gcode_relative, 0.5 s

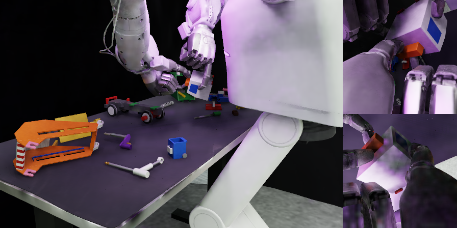R 277 19 178, 35 -17 -92, 39 -87 30, 74, tips -49 -53 203, -48 -140 201, -18 -75 99, 1 -78 91, 19 -87 80. L 310 32 171, -68 -71 -16, 34 -12 -93, 20, tips -42 81 195, -40 108 195, -17 75 101, 3 76 93, 21 82 84. Camera -227 922 338, 54 -80 -26, -83 -56 0

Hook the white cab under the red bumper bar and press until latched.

T1 G91 G1 X0.3 Y0.0 Z-0.1 A0.0 B0.0 C0.0 S31.9
T2 G91 G1 X9.8 Y10.9 Z3.1 A0.0 B0.0 C0.0 S22.1
